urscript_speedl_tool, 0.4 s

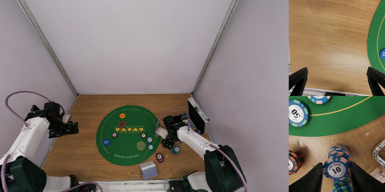R 154 765 299, -12 99 8, 59 1 81, 39. L -444 659 317, -3 99 16, 98 0 20, 88. Camera 817, 1 72 69, 100 -1 0

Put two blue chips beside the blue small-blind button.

speedl(in_tool([0.070, -0.031, -0.052, -0.02, 0.01, -0.01]), a=5) # right
rq_move(152) # right
speedl(in_tool([0.000, 0.000, 0.000, 0.00, 0.00, 0.00]), a=5) # left
rq_move(0) # left
